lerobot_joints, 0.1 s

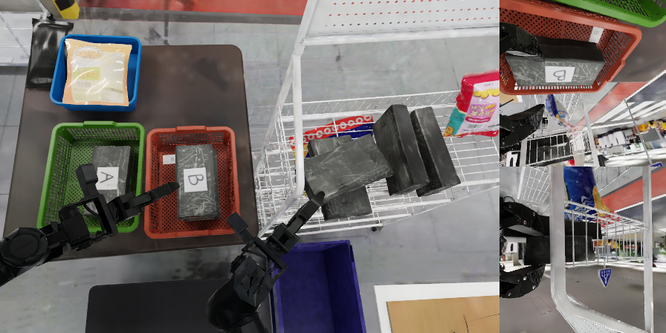R joints 21 -22 18 -107 39 65 -43, 348 -468 101, 70 -72 0, -1 0 100, 48. L joints -20 27 -60 -88 102 11 13, 405 -97 7, 44 -73 -53, 1 -58 81, 73. Camera 171 -218 867, 32 -10 -94, -5 -99 9
{"right_j1.pos": 21.0, "right_j2.pos": -21.7, "right_j3.pos": 18.0, "right_j4.pos": -106.6, "right_j5.pos": 38.9, "right_j6.pos": 64.8, "right_j7.pos": -42.7, "right_grip.pos": 48, "left_j1.pos": -20.0, "left_j2.pos": 26.8, "left_j3.pos": -60.0, "left_j4.pos": -88.4, "left_j5.pos": 102.3, "left_j6.pos": 10.7, "left_j7.pos": 13.1, "left_grip.pos": 73}

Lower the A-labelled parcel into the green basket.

{"right_j1.pos": 20.9, "right_j2.pos": -21.7, "right_j3.pos": 18.0, "right_j4.pos": -106.6, "right_j5.pos": 38.9, "right_j6.pos": 64.8, "right_j7.pos": -42.8, "right_grip.pos": 3, "left_j1.pos": -19.9, "left_j2.pos": 27.0, "left_j3.pos": -59.9, "left_j4.pos": -88.6, "left_j5.pos": 102.5, "left_j6.pos": 10.7, "left_j7.pos": 13.3, "left_grip.pos": 74}
